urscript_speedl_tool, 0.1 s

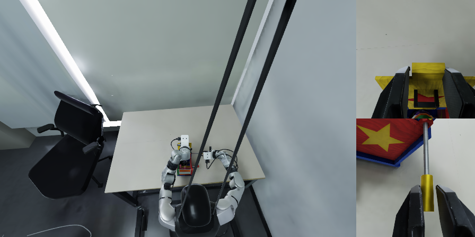R 157 980 486, -74 56 38, 0 -57 82, 11. L 29 853 508, 0 59 81, 100 1 0, 28. Camera 1094, -1 76 65, 100 2 0

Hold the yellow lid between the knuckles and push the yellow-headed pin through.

speedl(in_tool([0.025, 0.001, 0.025, 0.00, 0.00, 0.00]), a=5) # right
rq_move(230) # right
speedl(in_tool([0.000, 0.000, 0.000, 0.00, 0.00, 0.00]), a=5) # left
rq_move(192) # left
